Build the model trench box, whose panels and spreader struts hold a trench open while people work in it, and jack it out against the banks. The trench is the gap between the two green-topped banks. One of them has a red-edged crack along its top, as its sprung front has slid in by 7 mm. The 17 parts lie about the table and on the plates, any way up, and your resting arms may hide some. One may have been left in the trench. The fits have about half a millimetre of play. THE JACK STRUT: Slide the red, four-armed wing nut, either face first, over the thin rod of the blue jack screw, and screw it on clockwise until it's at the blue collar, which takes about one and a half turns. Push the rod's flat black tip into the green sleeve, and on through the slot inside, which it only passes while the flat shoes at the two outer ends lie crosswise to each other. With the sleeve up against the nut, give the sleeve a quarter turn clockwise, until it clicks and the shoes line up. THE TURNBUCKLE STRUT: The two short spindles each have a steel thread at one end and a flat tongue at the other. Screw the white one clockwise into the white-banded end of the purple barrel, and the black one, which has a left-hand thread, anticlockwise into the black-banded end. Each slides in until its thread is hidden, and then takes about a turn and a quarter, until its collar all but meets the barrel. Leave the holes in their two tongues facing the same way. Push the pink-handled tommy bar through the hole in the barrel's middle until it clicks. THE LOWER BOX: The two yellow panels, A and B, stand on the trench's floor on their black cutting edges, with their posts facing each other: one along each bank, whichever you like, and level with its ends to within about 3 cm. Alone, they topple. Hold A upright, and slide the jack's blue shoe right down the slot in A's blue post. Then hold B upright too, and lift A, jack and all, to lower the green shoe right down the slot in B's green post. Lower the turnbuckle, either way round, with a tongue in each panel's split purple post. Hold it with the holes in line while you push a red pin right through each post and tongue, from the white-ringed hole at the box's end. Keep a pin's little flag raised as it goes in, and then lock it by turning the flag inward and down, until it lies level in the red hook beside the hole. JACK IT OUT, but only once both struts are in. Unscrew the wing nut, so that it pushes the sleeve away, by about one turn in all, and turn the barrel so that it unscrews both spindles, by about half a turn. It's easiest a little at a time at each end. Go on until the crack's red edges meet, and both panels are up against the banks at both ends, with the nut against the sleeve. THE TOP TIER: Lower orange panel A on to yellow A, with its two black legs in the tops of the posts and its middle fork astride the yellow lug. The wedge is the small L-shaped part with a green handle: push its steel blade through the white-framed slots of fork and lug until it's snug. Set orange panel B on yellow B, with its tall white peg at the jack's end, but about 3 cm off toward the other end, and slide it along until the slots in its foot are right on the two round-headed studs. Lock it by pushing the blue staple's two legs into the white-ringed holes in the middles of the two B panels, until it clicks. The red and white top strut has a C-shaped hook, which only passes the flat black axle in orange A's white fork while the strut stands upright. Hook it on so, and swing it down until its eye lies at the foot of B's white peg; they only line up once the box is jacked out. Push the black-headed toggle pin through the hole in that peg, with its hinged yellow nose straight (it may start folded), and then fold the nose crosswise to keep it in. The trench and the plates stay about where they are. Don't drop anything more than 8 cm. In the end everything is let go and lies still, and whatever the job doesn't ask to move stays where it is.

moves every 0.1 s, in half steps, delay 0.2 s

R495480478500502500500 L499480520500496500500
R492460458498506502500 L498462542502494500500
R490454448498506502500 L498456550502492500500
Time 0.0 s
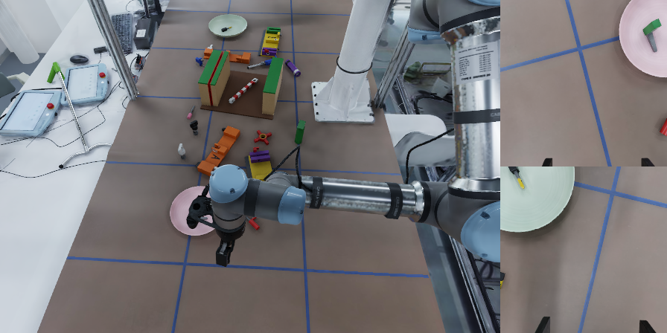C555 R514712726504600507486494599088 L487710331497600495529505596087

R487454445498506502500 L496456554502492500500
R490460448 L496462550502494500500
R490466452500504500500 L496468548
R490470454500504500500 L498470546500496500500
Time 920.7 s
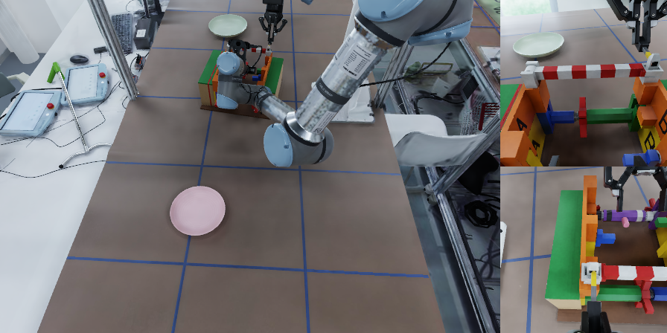C555 R524709578489586449402501522015 L492718539514565575598503480076

R500500490
R500500490
R500500490
R500500490
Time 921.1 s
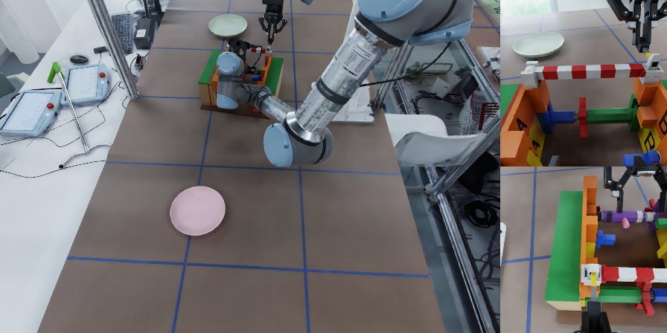C555 R524709577489586449402501522015 L492718539514565575598503480076

R500500490
R500500490
R499500488
R500500490
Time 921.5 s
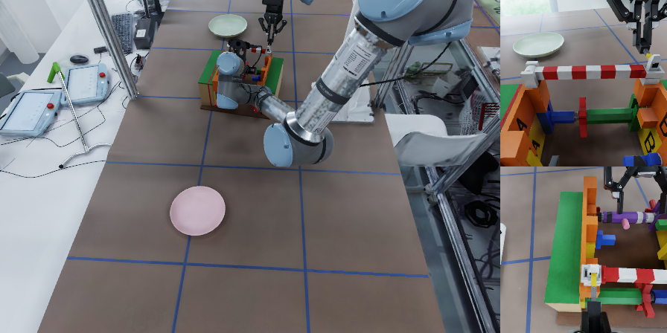C555 R524709576489586449402501522015 L492718539514565575598503480076

R500500490
R500500490
R500500490
R500500490
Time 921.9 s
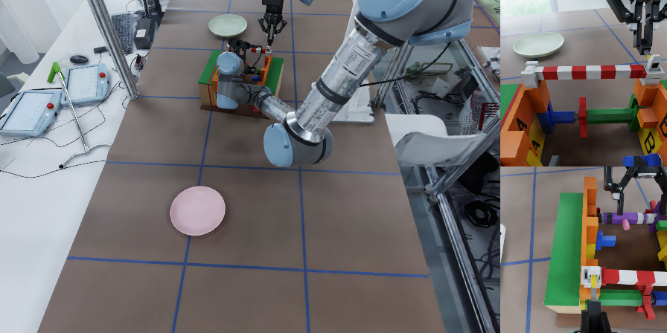C555 R523709575489586449402501522015 L492718539514565575598503480076

R499500488
R499500488
R499500488
R499500488
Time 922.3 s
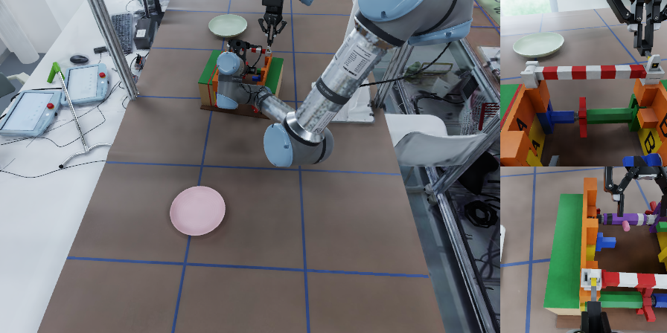C555 R523709575489586449402501522015 L492718539514565575598503480076

R500500490
R500500490
R500500490
R499500488
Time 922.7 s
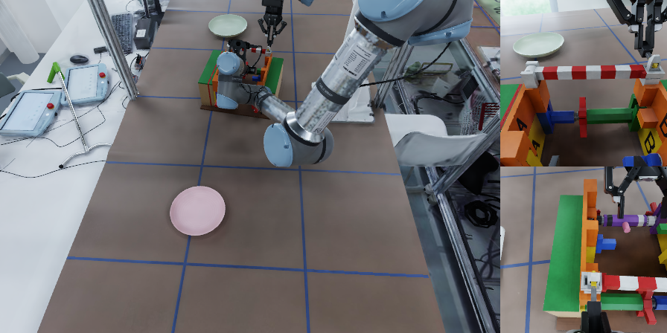C555 R523709573489586449402501522015 L492718539514565575598503480076

R499500488
R499500488
R499500488
R500500490
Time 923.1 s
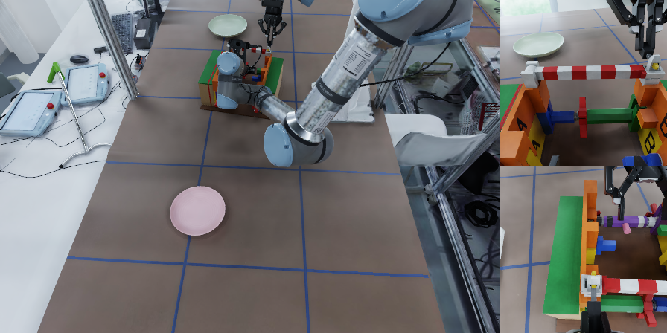C555 R523709572489586449402501522015 L492718539514565575598503480076

R500500490
R500500490
R499500488
R499500488
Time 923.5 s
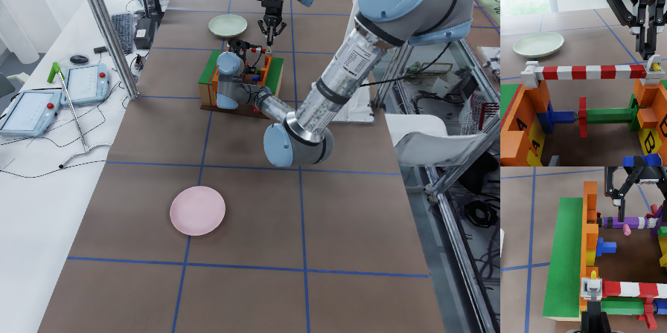C555 R523709572489586449402501522015 L492718539514565575598503480076

R500500490
R500500490
R500500490
R500500490
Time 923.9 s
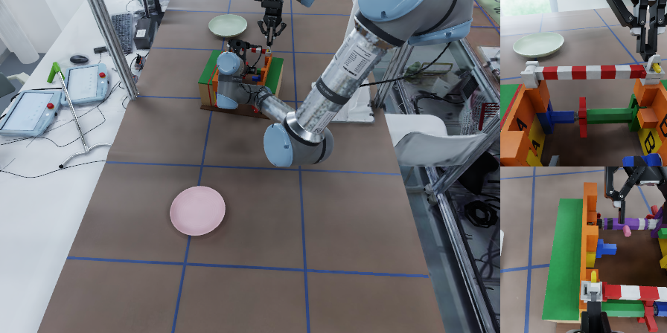C555 R522709571489586449402501522015 L492718539514565575598503480076

R500500492
R500500492
R500500494
R500500494
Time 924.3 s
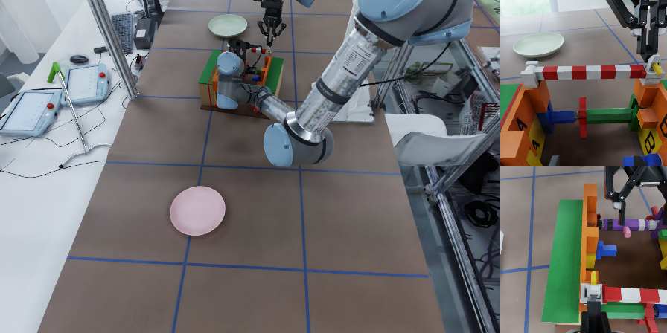C555 R522709570489586449402501522015 L492718539514565575598503480076

R500500496
hold
hold
hold
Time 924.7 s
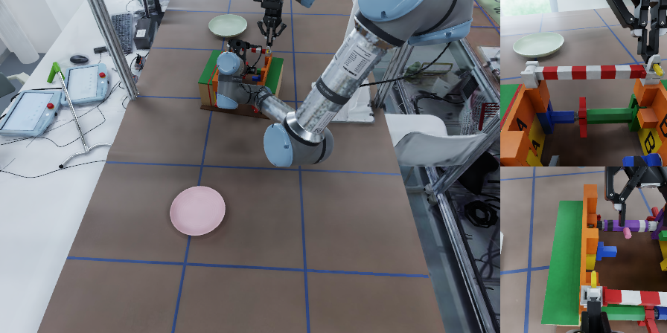C555 R522709569490586449402501521015 L492718539514565575598503480076

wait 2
L510498494494500500460
L520494489486500503460
L531492483480500503460
L529494485484500503490
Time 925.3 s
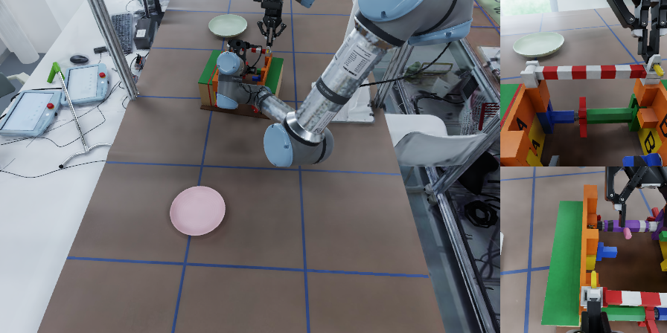C555 R522709569490586449402501521015 L492718539513566574598503480076

L533494482482500503460
L535492482480500503460
L539492480478500503460
L531494485482500503464
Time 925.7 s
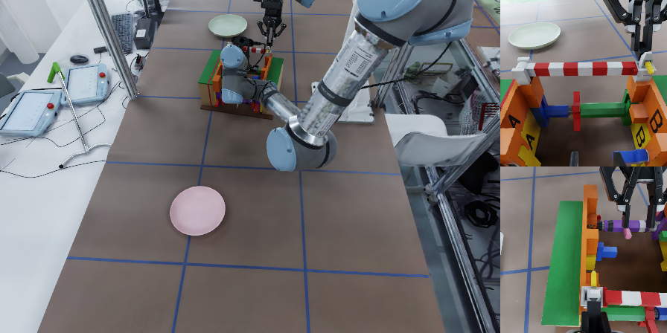C555 R522709569490586449402501521015 L496717537512571569598503480037

L533494482480500503468
L535492482480500503478
L539492480478500503493
L533494482482500501500
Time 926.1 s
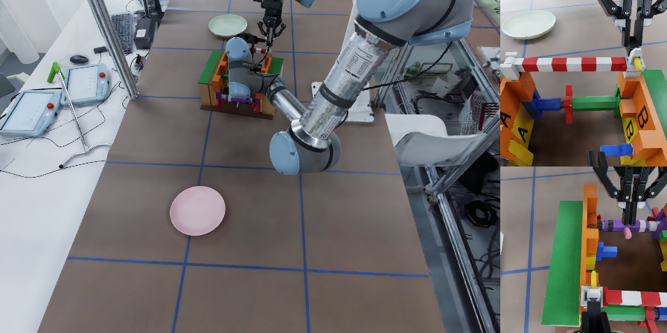C555 R522709569490586449402501521015 L499716535511577563598502480004

L535492482480500501500
L535492480480500503500
L537492480478500503500
L533492482482500503500
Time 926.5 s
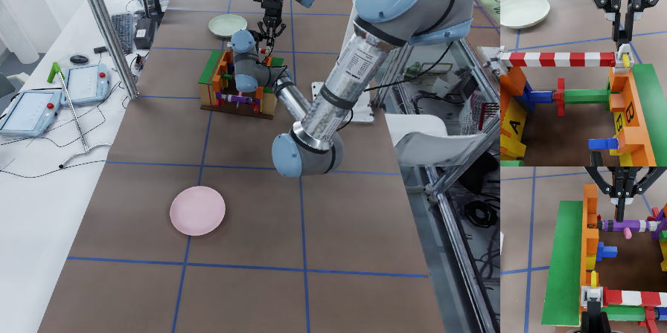C555 R522709569490586449402501521015 L503715533511582556598501480000

L531494483482500503500
L531494485484500503500
L529494485484500503500
L529494485484502503500
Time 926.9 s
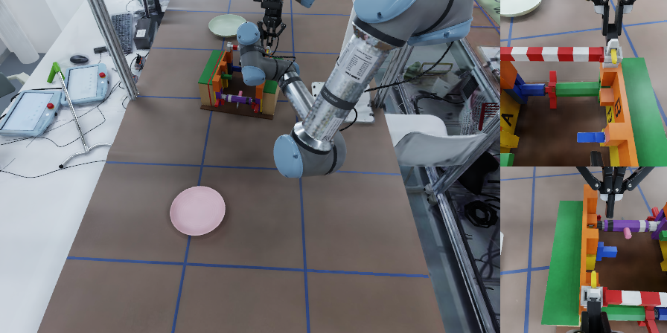C555 R522709569490586449402501521015 L507714530510586550598501480000

L527494487484502501500
L522500491488502501500
L514506497492500500500
L510510504
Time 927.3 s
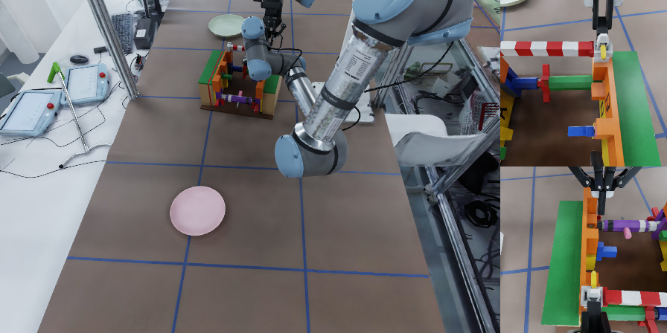C555 R522709569490586449402501521015 L510713529509589544598500479000

L506512506
L504514508
L504514508
L502514508
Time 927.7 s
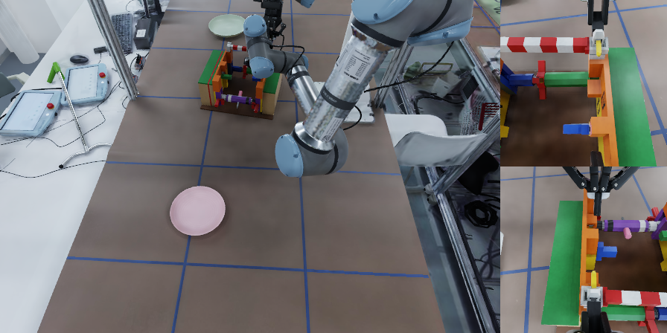C555 R522709569490586449402501521015 L512714528509591541598500479000

L502512506
L502510506
L502510506
L502510506
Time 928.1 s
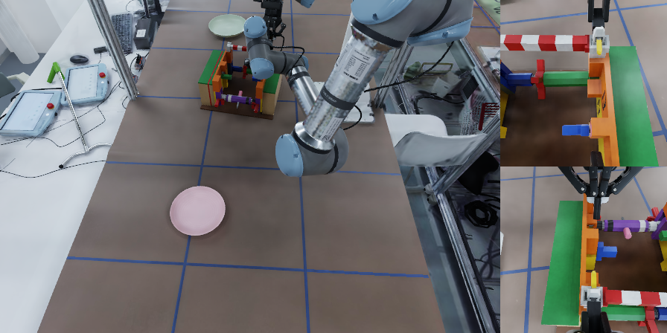C555 R522709569490586449402501521015 L512716529509591541598500479000

L502508506
L502508506
L502508506
L502508506
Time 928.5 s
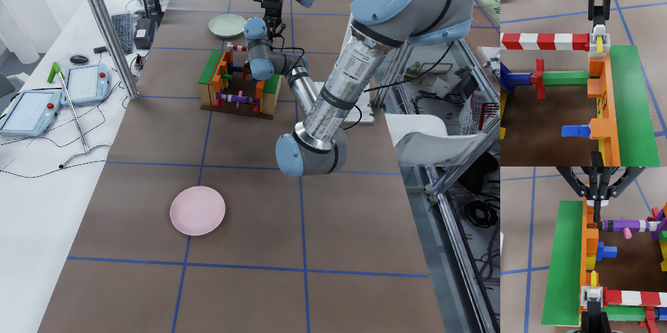C555 R522709569490586449402501521015 L512717529509591541598500479000

L502508506
L502508506
L502508506
L502506506
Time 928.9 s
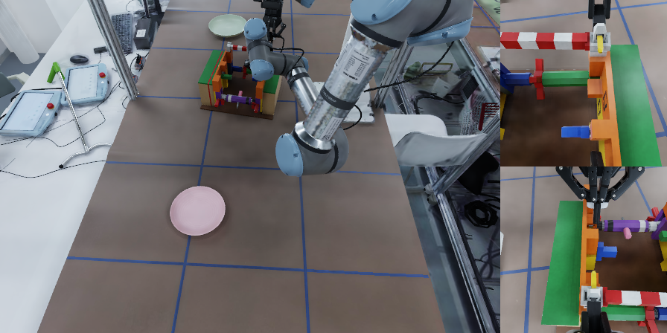C555 R522709569490586449402501521015 L512718530509591541598500479000

L502506508
L502504508
L502502506
L502502506
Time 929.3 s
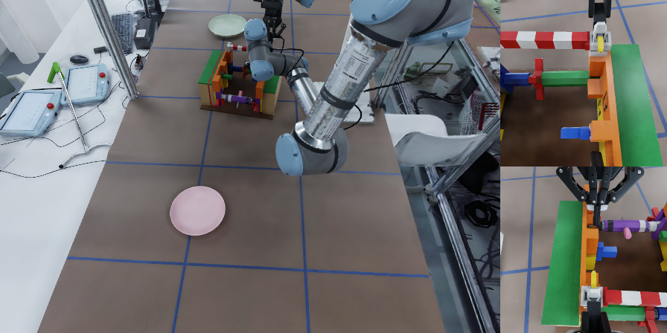C555 R522709569490586449402501521015 L512719530509591541598500479000

L502500504
hold
hold
hold
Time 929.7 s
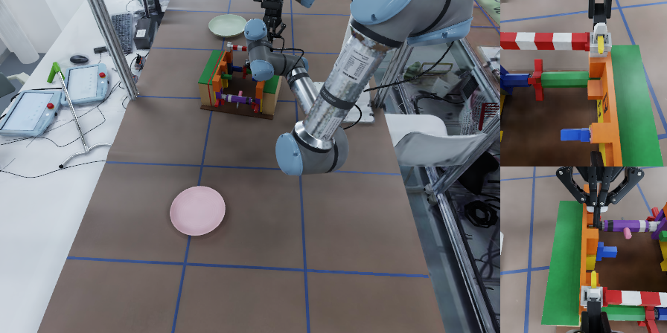C555 R522709569490586449402501521015 L512719531509591541598500479000

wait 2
L500500502
L500500504
L500500506
L500502506
L500502504
L502502504
L502500506
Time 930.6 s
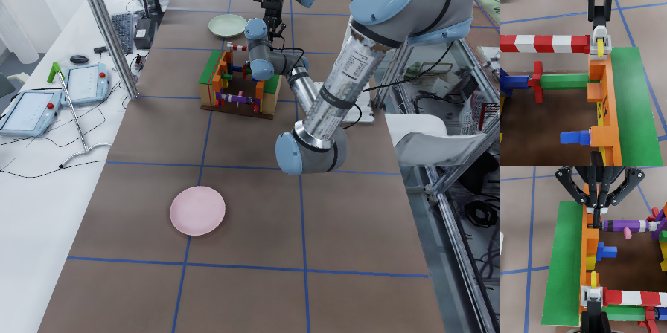C555 R522709569490586449402501521015 L513719532509591541598500479000

L502500506
L502500508
L502500508
L500500506
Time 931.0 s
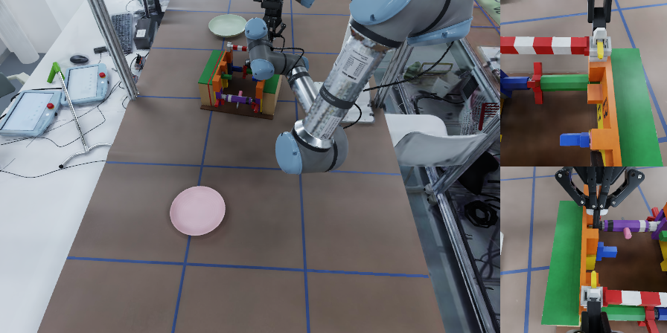C555 R522709569490586449402501521015 L513719532509591542598500479000

L500500506
R500500502 L500500506
L502502506
L502502506
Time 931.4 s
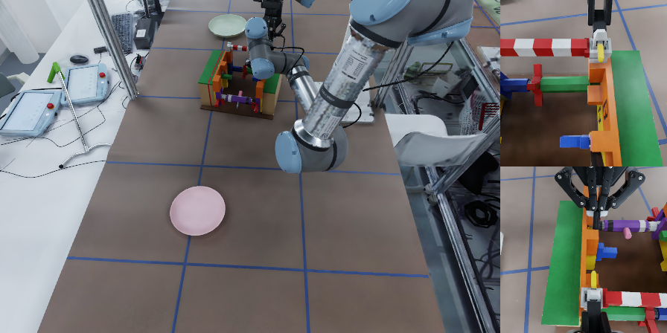C555 R522709569490586449402501521015 L513719533509591542598500479000

L502502506
L502500506
L502500504
L500500500
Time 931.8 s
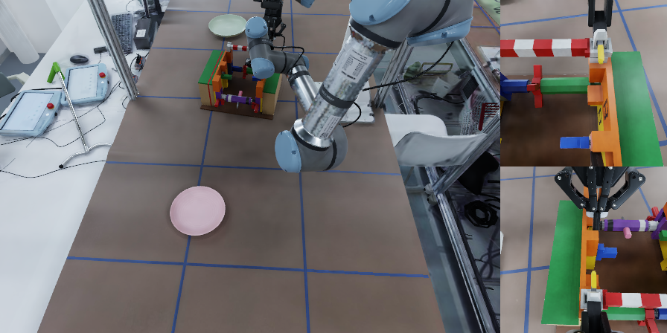C555 R522709569490586449402501521015 L513719534509591541598500479000

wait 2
L500498496
L500498496
R500500502 L500498496
L500498494
L498496492
L497492488
L496482490
L496470492
L498472494
L498466500
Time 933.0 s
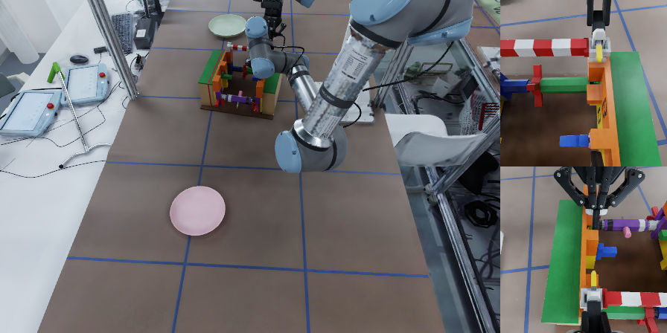C555 R522709570490586449402501521015 L513718533509591542598500479000

L500462506
L501458512
L501456518504500500500
L501456522508500500500
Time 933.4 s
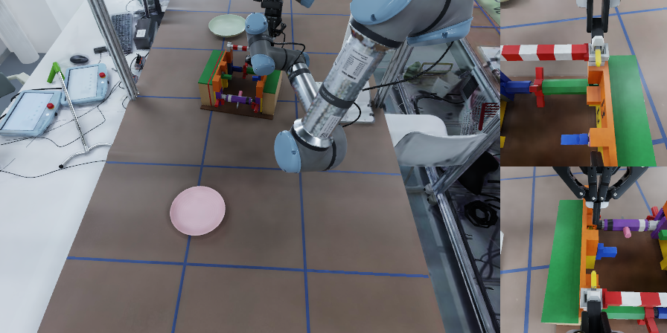C555 R522709570490586449402501521015 L513715533509591541598500479000

L501454526512500497500
L499456526514500497500
L499460530516500497500
L500464534518500497500
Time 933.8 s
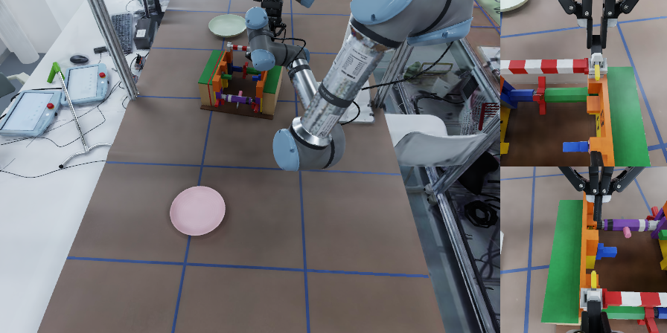C555 R522709570490586449402501521015 L513709535509590544598500479000

L500468538518500497500
L500472540518500495500
L500474540518500495500
L498476538516500495500
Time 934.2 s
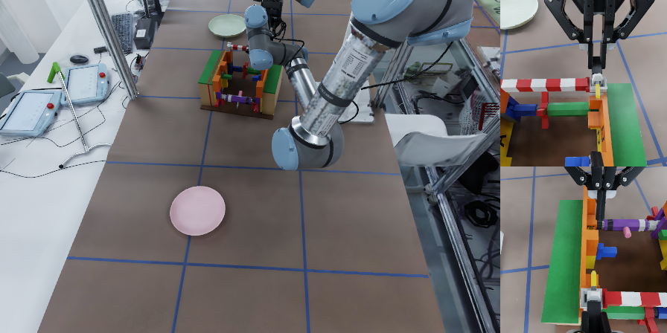C555 R522709570490586449402501521015 L514705539510587549598500479000

L497482528512500497500
L497488526512500497500
L497492524512500497500
L499496526512500497500
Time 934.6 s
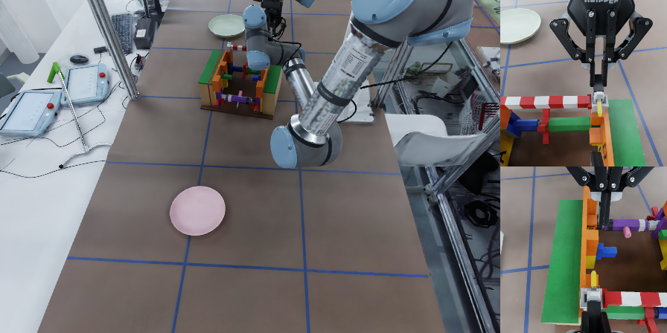C555 R522709570490586449402501521015 L514702544512582555598500479000

L499496526512500497500
L499498524510500498500
L499498524510502498500
L501498522508502498500
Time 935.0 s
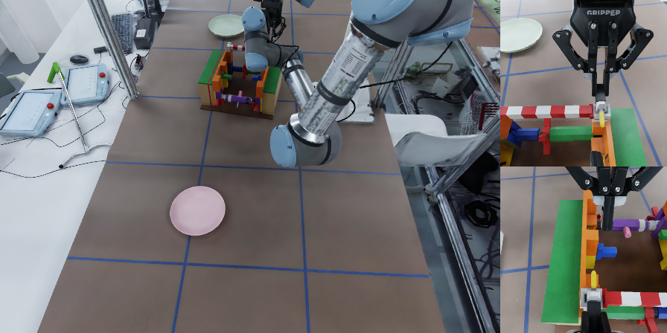C555 R522709570490586449402501521015 L514702547513580559598500479000

L501498520508502500500
L501498518508500500500
L501500516508500500500
L501500516506500498500
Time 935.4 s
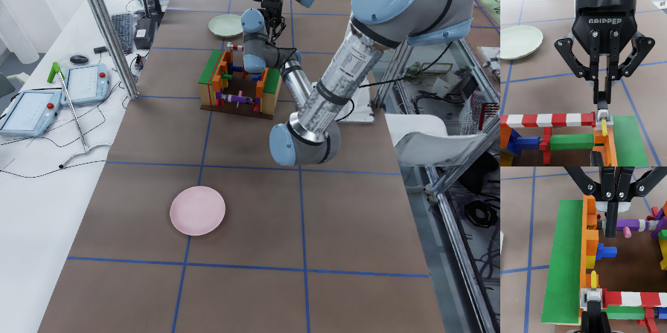C555 R522709570490586449402501521015 L514701549514577562598500478000

L501500512
L501502512504500498500
L502502510
L502504510506500500500
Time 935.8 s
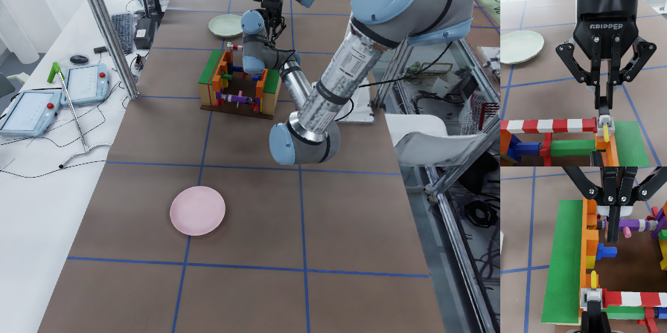C555 R522709570490586449402501521015 L514701551514575564598500479000

L502504510
L500504508506500500500
L500506508
L500506508506500498500
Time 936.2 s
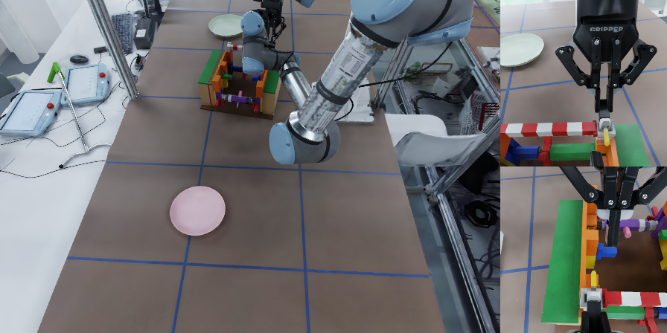C555 R522709570490586449402501521015 L514701552514574566598500478000

L500506508
L500506508
L502504508506500498500
L502504508
